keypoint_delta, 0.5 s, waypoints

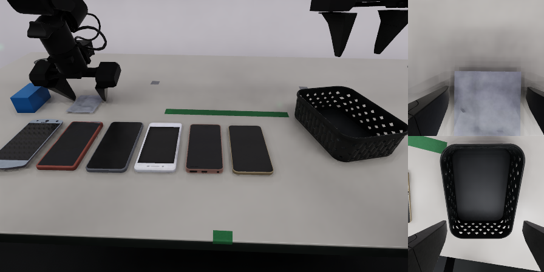R 278 133 449, 3 99 -14, 98 -1 20, 79. L -284 289 557, 1 95 32, 100 0 -2, 77. Camera 302, 0 59 81, 100 -1 0

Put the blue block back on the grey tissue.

R500499500496501500505501500 L500472499504500500495500501
